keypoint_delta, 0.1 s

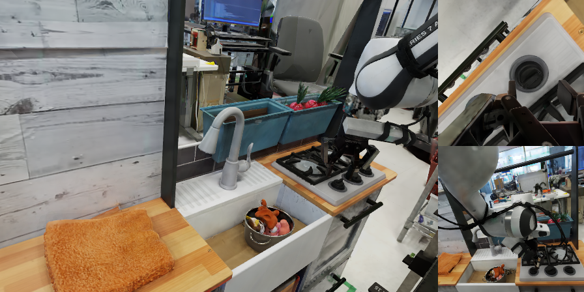R 371 361 643, -1 100 -2, -99 0 11, 52. Camera 519, 6 44 89, 99 -13 0

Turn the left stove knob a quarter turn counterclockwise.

R505503491507500502498500506
